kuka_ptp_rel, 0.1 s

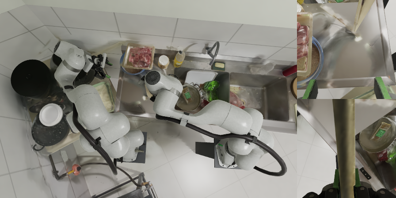R joints 61 21 5 -76 -6 90 13, 294 177 371, 2 -15 -99, 81 -57 10, 20. L joints 16 -6 16 -115 -30 85 130, 430 499 375, -3 -63 -78, -100 4 1, 80. Camera 17 229 1473, 22 1 -98, 6 -100 0

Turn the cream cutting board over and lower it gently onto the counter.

R: PTP_REL {A1 -1.14, A2 -0.27, A3 -0.28, A4 -0.56, A5 2.57, A6 1.27, A7 3.26}
R: GRIP(0.0)
L: GRIP(80.3)
